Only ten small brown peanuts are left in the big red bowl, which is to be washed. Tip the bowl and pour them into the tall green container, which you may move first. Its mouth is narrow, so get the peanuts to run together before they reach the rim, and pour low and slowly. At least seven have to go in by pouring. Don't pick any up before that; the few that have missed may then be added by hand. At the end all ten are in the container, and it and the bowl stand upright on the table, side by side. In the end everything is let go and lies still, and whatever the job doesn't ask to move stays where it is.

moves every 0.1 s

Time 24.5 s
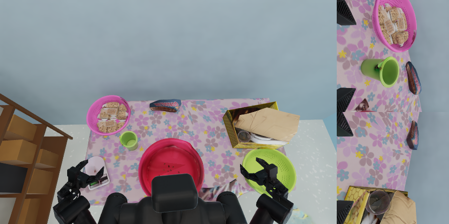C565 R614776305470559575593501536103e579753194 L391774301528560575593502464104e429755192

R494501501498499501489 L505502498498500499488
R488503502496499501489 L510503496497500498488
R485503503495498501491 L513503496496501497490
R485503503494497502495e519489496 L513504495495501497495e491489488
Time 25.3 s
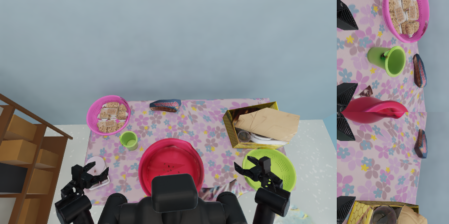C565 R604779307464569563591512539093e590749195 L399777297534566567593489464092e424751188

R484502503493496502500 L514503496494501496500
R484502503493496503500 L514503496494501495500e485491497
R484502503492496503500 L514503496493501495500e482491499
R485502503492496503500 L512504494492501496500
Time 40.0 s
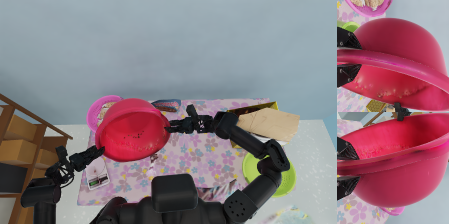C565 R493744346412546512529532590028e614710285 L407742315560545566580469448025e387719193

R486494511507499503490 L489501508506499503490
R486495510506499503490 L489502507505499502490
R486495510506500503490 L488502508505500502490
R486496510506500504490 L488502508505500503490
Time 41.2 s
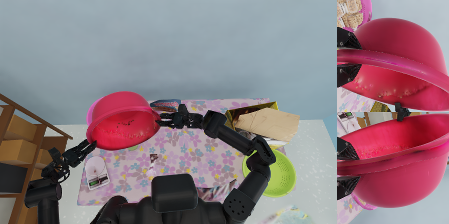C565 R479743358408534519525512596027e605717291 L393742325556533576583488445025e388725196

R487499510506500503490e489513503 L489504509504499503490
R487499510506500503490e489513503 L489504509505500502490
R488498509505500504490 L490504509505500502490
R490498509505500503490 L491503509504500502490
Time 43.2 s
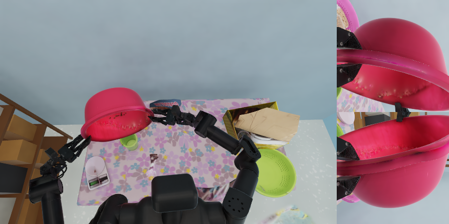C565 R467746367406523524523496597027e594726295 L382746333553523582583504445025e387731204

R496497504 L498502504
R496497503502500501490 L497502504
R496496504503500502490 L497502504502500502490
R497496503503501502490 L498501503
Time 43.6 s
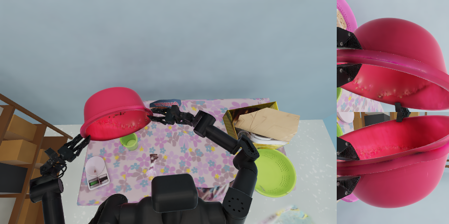C565 R466746368405522524523495597027e592726296 L381746334553521582583505445024e387732205

R498497502 L500502502
R499497501 L501502502
R499496501 L501501501
R499495501
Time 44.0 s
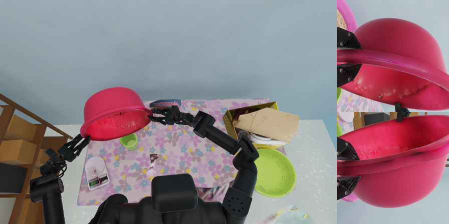C565 R466747368406522524524495597027e592727295 L381746334553521582583506445024e387732205

R499495501
R499496501
R499496500
R499497500
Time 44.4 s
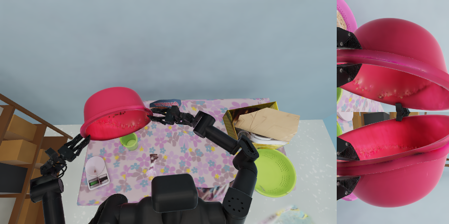C565 R466746368406521525524494597027e592727295 L381746335553521582583507445024e388733205

R499498500
R499498500
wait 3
R501499495503499501490 L502501496502500501490
R503500491505499502490 L504501492505500502490
R505503487506500502490 L505502488506500502490
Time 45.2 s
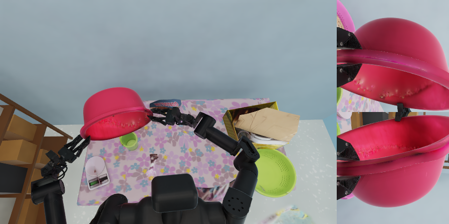C565 R467745366405518526524489596026e594728294 L381746333552519583583511446024e390734203

R506506485506500502490 L506504487507500502490
R506507485507500502490 L506504487507500502490
R505507486506500503490 L506504488507500502490
R505508487506500502490 L505503489507500502490
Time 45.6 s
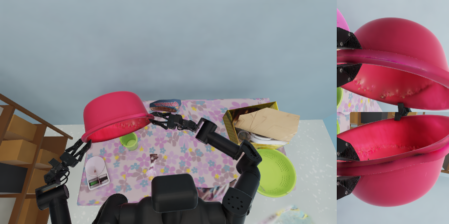C565 R469745362405511528525479595026e597731290 L383747328551512585583520447024e395738200

R504508488505500502490 L505503490507500502490
R504508490504499501490 L504503492505500501490
R503508491503499501490 L504503493504501501490
R503508491504500501490e502509492 L504503493504501501490
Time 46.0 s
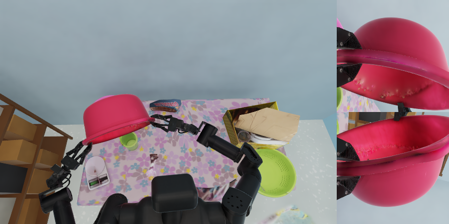C565 R470746358404506528526473593026e598733287 L384747325551507586582526449024e399742198

R503509491503500501490 L504504493504500501490
R504508492503500501490 L504503493504500501490
R503506492503500501490 L504502494504500501490
R503507492503500500490 L504503494504501501490
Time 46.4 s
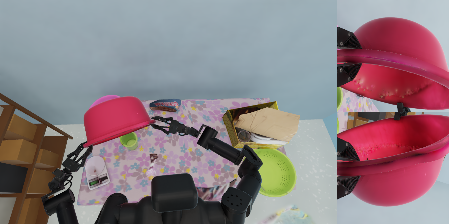C565 R471747355404502529526469591026e599736285 L385748322551503586581531451024e402744198

R503508492503500500490 L504504494504501501490
R503508492503500501490 L504504494504500502490
R504509492503500501490 L504504494503500502490
R504509492502500500490 L504504494503500501490
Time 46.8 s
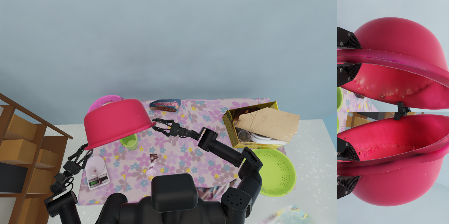C565 R472747353404499529527465590026e600737283 L386749320551500586581535452024e404746197

R503508492503500500490 L504504494503500501490
R503508492503500500490 L504504494504500501490
R503509492503500500490 L504505494504501501490
R503510492503500500490 L504506494503501501490
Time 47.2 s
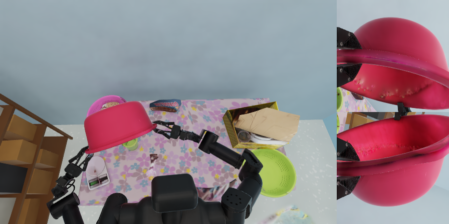C565 R473748350404495529528460587026e600738281 L387750317551496586580539454024e407749198

R503510492502500501490 L504505494503500501490
R503510492503500501490 L504505494503500501490
R503510493503500500490 L504506494504500501490
R503510493503500500490 L504506495504500501490e509510506
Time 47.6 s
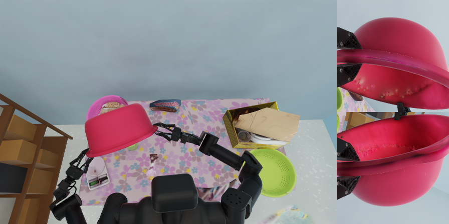C565 R474749347404492528529456585026e600740279 L389751314551492586579543457024e410751198

R503510493503500500490 L504506495503500501490
R503511493502500500490 L503505495503500501490
R502510492503499500490e498508493 L503505495504500501490
R502510493503500500490e497509493 L503506495504500501490
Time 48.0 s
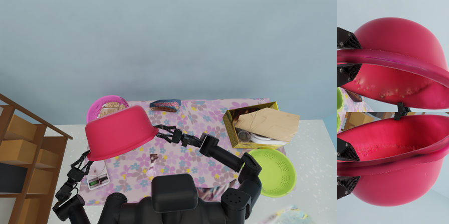C565 R475751345405488527530452583026e600742278 L390753311551489585578547459024e413753200

R502511493503500501490 L503505495503500501490
R503511492503500501490 L504506494504500502490
R503511492504500501490 L504507493505500502490
R503512492504500501490 L504508493505500502490
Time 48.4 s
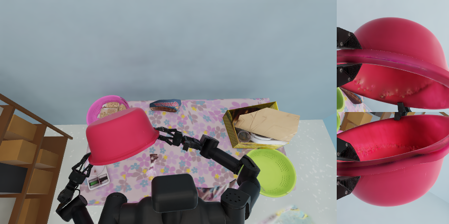C565 R476753342405484526531448580026e599744276 L391754308552485584577552462024e415756201

R503512492504500501490 L504508494505501501490
R502510495 L504506497503501501490
R502510496503501500490 L504506497503500501490
R502510494504500500490 L504506495504500501490e500501503
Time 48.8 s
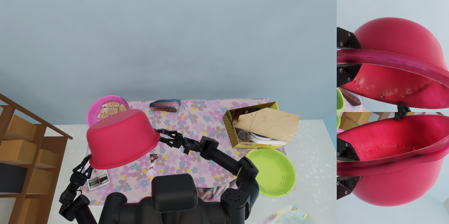C565 R477754339405480526532445577026e598746275 L392756306552481583575556465024e417757204

R502511494503500500490 L504508496503500501490e498500502
R502511495502500500490 L503508497502500501490
R501511494502500500490 L503507497502500501490
R502510495503500500490 L503507497502500501490
